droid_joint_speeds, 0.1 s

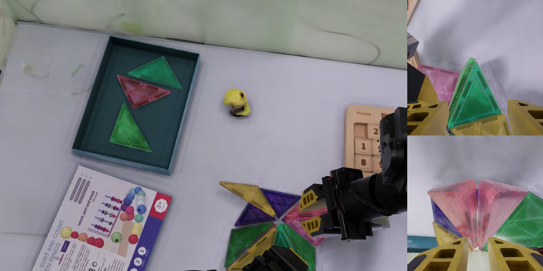R joints -2 95 52 -56 -35 73, 232 -141 53, -11 58 -81, -98 -21 -1, 16. L joints -74 86 38 -2 -11 57, 133 -109 63, 37 -56 -74, -68 39 -63, 49. Camera 56 -2 817, 35 4 -94, 11 -99 0

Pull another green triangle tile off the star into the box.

[0.00, 0.00, 0.00, 0.00, 0.00, 0.00, 0.82, 0.00, 0.00, 0.00, 0.00, 0.00, 0.00, 0.48]
